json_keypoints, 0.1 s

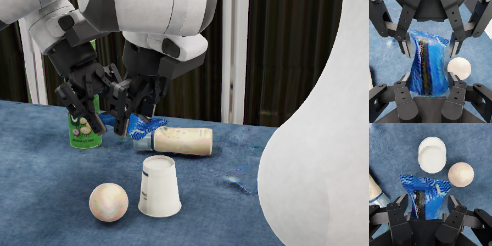R 455 122 147, 8 22 -97, -94 35 0, 64. L 473 170 137, -21 -57 -80, -94 34 0, 56. Camera -420 -162 550, 89 20 -41, 22 -98 0
{"right": {"points": [445.5, 94.7, 263.6, 494.5, 107.1, 147.0, 416.1, 136.2, 147.1]}, "left": {"points": [498.9, 238.1, 232.7, 437.8, 183.2, 137.3, 509.1, 157.0, 137.0]}}

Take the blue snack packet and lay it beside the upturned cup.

{"right": {"points": [444.4, 96.0, 264.3, 477.6, 114.0, 147.7, 430.9, 131.3, 147.7]}, "left": {"points": [498.6, 238.5, 232.7, 456.4, 176.6, 137.3, 490.0, 164.3, 137.1]}}
